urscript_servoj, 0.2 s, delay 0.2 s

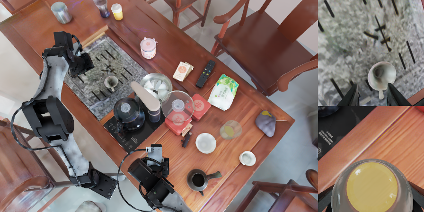R joints 73 111 78 -32 22 41, 190 103 77, 47 26 -84, 46 -89 -2, 71. L joints 34 123 108 -54 11 -16, 435 565 119, 40 4 -92, 69 -68 27, 30. Camera 150 60 896, 30 14 -94, 43 -90 0
servoj([1.2787, 1.9443, 1.3537, -0.5505, 0.3910, 0.7230]) # right
rq_move(71) # right
servoj([0.5901, 2.1490, 1.8916, -0.9431, 0.1869, -0.2780]) # left
rq_move(176) # left

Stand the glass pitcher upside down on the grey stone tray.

servoj([1.0722, 1.7034, 1.2670, -0.3187, 0.1849, 0.9822]) # right
rq_move(113) # right
servoj([0.4140, 1.9455, 1.8365, -1.1081, 0.4003, -0.6227]) # left
rq_move(173) # left
